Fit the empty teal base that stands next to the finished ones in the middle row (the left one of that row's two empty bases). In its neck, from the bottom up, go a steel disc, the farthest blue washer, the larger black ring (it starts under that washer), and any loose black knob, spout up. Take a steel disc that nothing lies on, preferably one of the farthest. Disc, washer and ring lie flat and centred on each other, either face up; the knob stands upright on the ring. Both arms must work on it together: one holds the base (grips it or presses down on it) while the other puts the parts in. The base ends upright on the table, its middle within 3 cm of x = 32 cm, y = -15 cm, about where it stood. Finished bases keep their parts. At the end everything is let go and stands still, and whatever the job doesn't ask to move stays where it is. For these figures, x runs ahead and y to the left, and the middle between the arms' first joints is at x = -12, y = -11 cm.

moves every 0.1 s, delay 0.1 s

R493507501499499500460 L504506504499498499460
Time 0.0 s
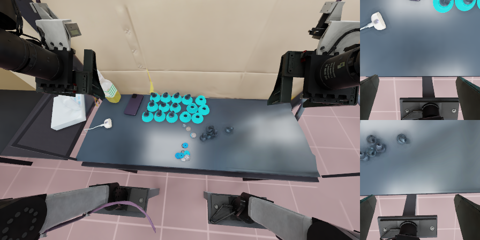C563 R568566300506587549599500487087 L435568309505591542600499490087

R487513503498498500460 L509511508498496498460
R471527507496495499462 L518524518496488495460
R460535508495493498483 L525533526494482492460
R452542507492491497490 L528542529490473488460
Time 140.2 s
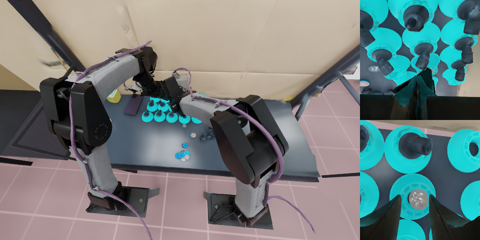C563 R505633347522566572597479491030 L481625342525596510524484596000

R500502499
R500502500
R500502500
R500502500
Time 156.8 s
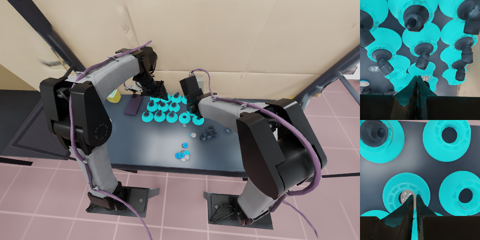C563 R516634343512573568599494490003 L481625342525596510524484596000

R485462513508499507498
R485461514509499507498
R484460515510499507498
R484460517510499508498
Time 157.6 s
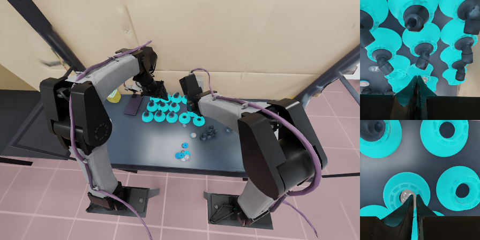C563 R516633342513574566599492490003 L481625342525596510524484596000

R484462516511499508498
R485467515509499507498
R489479510506500505498
R494495503502500503498
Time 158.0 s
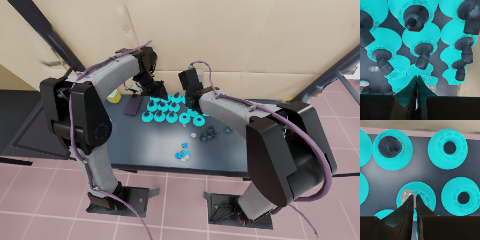C563 R513623346508568573599499490003 L481625342525596510524484596000

R498503499
R500504498
R501505498
R501504498
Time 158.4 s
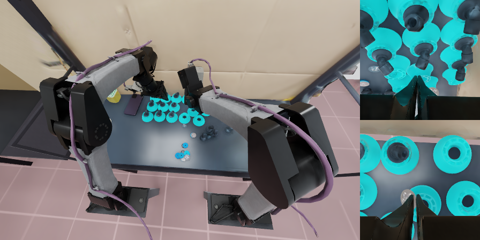C563 R512622347507568573599500490003 L481625342525596510524484596000

R502504498
R502504498
R502504498
R502504498
R502504498
R502504498
R502504498
R501504498
R501503499
R501502500
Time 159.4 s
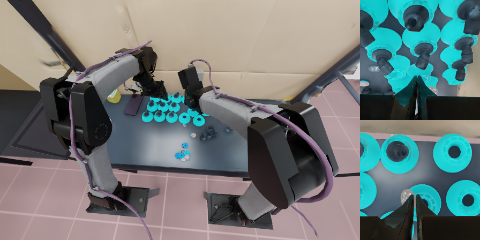C563 R512623346507568573599500490003 L481625342525596510524484596000

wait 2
R500499497
R499497494
R498496487
R496492481
R494488474501500503499
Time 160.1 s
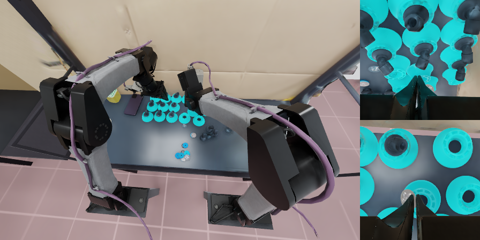C563 R512625343507569572600499491002 L481625342525596510524484596000

R494486470502501506499
R494488467502502509499
R492491466502502511499
R490493466502502513499
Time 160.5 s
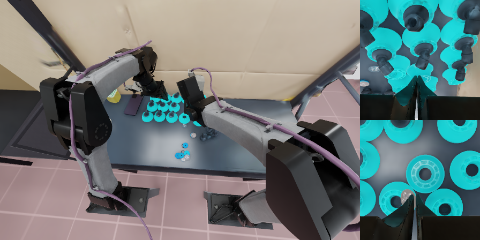C563 R510622332503569572599506491002 L481625342525596510524484596000

R489494466502501515499
R489495466501501516499
R489495465501501516499
R488501466500501515499
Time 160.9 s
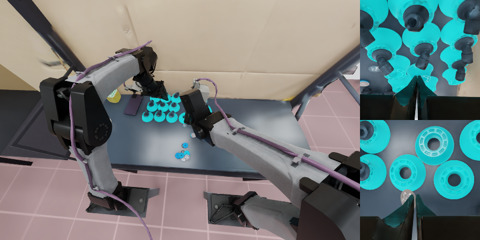C563 R509621320494567574598519490002 L481625342525596510524484596000

R488507466500501514499
R491519475500501511499
R495525483499501509499
R498524489498501505499
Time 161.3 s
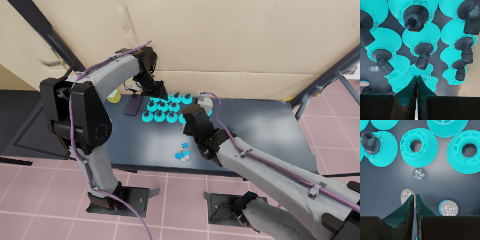C563 R507625312486563576594532491002 L481625342525596510524484596000

R499523492497500503499
R498523495
R499523495497499500499
R500521496497499499499
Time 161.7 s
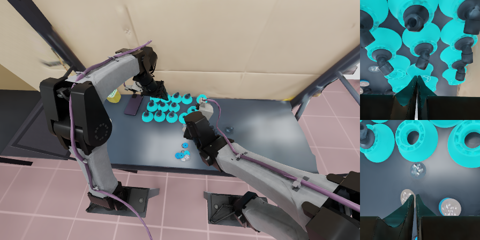C563 R507630311484563576593535491002 L481625342525596510524484596000

R500517496497500499499
R500513497497500499499
R500512497
R500513498
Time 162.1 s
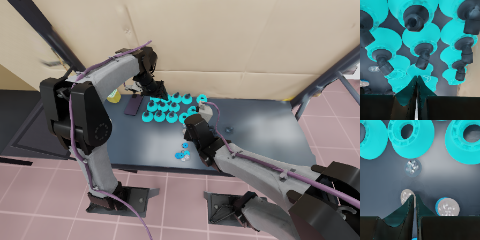C563 R507633310484563576593535491002 L481625342525596510524484596000

R500514497
R500515497
R500513497
R500512497
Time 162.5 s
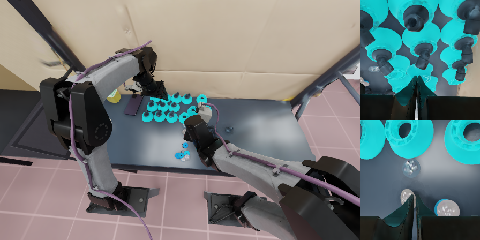C563 R507635310484563576593535491002 L481625342525596510524484596000

R500510497
R500509497
R500508497
R500508497
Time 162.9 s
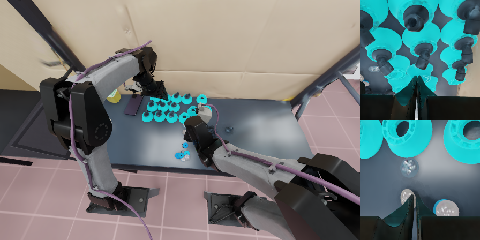C563 R507636310484563576593535490002 L481625342525596510524484596000

R500507498
R499507498
R499505498
R499503499
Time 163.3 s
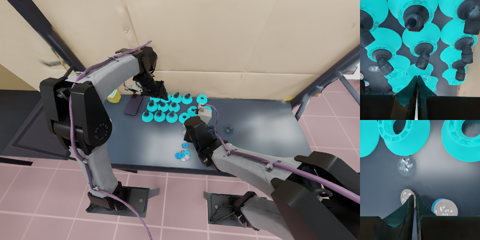C563 R507637310485564575593534490001 L481625342525596510524484596000

hold
hold
hold
hold
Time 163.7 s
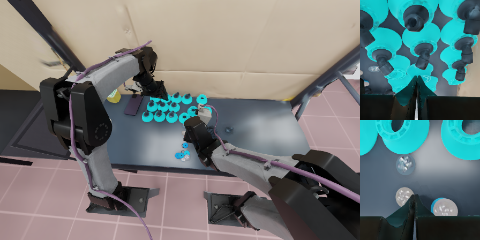C563 R507638310484565574593534490000 L481625342525596510524484596000

R500495501
R500490501
R501478504501500498500
R499462509503500498500
R499451523505500493540
R499444537507499489540
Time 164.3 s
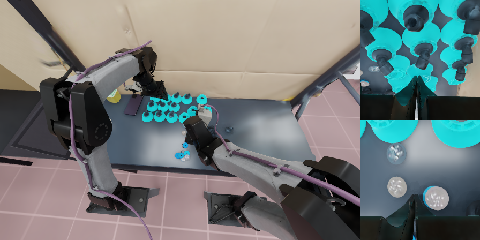C563 R508636308488571569595528488013 L481625342525596510524484596000

R504453548508499483538
R510467553507500479513
R517485554504500478507
R522493553503501480500
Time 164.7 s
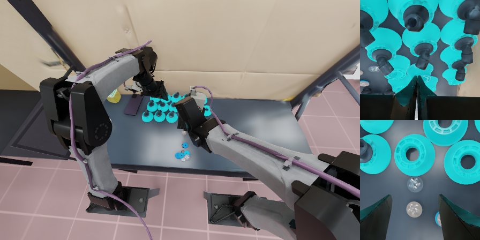C563 R506627321498571571599512491051 L481625342525596510524484596000

R522494551504501486500
R519494547504501491500
R516498539504501495500
R511500535504500497500
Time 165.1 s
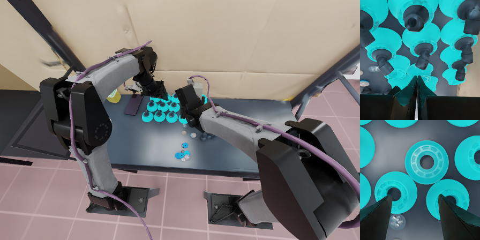C563 R511629334506570571600502490051 L481625342525596510524484596000

R507499526503500498500
R504497521503499499500
R502492517503500500500
R502489515503500500500
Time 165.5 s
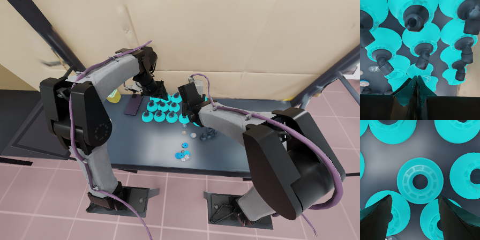C563 R512632337506570571600500491051 L481625342525596510524484596000

R502489513503500500500
R503490511
R504491511
R504490511
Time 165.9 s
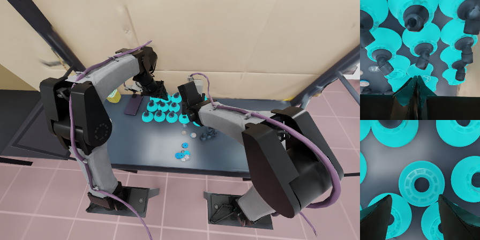C563 R512632338506570571600500491051 L481625342525596510524484596000

R503492509
R501495505
R500499502
hold
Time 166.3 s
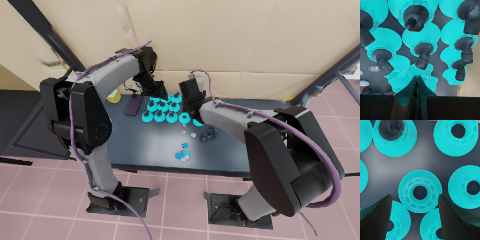C563 R513630341506568573600501491051 L481625342525596510524484596000

hold
hold
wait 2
R503502500500500500506
R505505500500500500506
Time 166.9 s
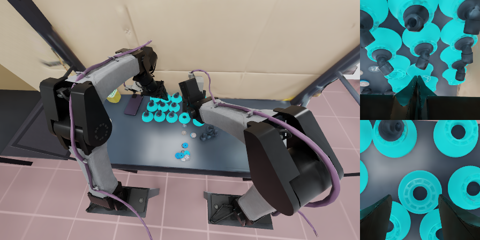C563 R513630341506568573600500491054 L481625342525596510524484596000

R505508500
R504511499
R504513496
R503515494
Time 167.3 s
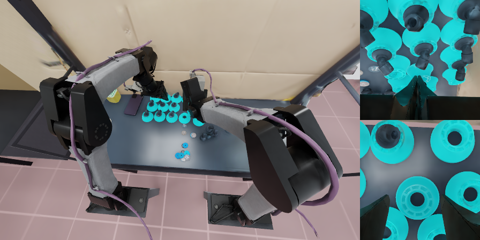C563 R514630343506567574600501490057 L481625342525596510524484596000

R503517493
R503517491
R504517489497500499500
R504517489497500499500
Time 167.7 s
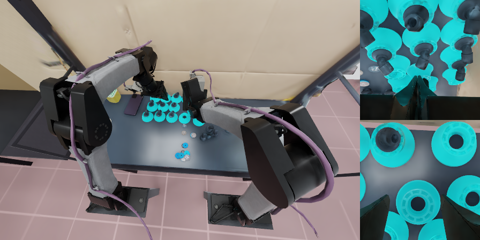C563 R514631344506566575600502491057 L481625342525596510524484596000

R504515490497500499491
R504515489496500498491
R504514489497500498495
R504513489497500499500
